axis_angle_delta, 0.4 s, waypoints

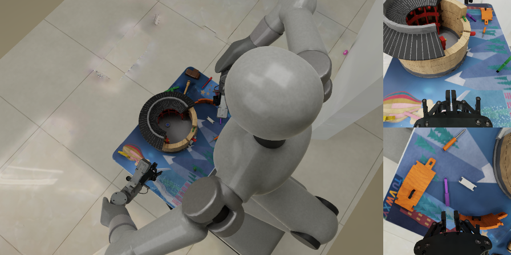R 242 -217 67, -11 17 -98, 83 56 0, 15. L 298 191 89, 8 -81 -58, -99 -10 0, 2. Camera 14 285 1431, 19 -23 -95, -78 -63 0

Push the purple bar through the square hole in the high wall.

right position: -0.7 0.8 -5.4; rotation: 0.56 0.27 0.78 0.7; gripper: 1.5
left position: 0.0 0.0 0.0; gripper: 0.2
